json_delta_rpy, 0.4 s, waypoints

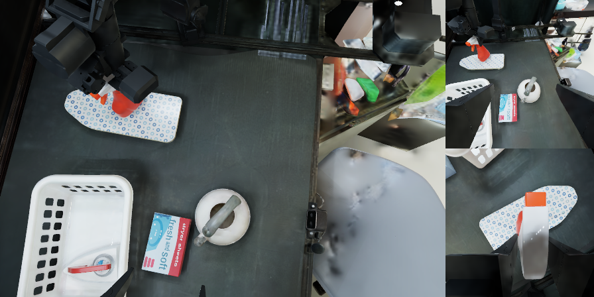R 110 -229 160, 13 18 -98, 83 -56 1, 26. L -60 107 334, -11 -76 -64, -99 15 0, 86. Camera -129 27 745, 3 -23 -97, -100 -8 -1

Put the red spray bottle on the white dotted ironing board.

{"right": {"position": {"x": 1.4, "y": -1.0, "z": -3.8}, "rotation": {"roll": -0.1, "pitch": 0.0, "yaw": -0.7}, "grip": 0.14}, "left": {"position": {"x": -0.2, "y": 0.0, "z": 0.0}, "rotation": {"roll": -0.1, "pitch": 0.0, "yaw": 0.0}}}
